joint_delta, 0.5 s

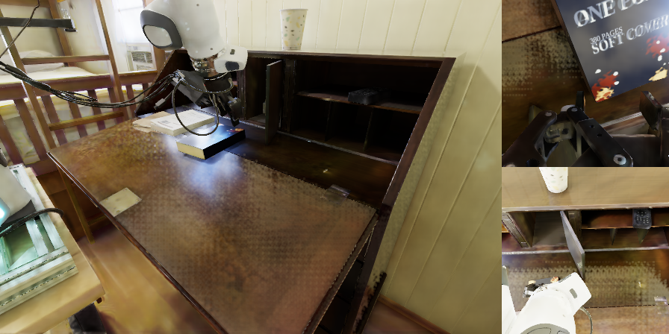R joints -1 12 -13 -136 66 161 -62, 551 -135 70, 43 16 -89, 13 96 24, 60. Camera 71 -670 285, 64 60 -47, 68 -73 -1

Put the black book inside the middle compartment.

R425405486389734414377499
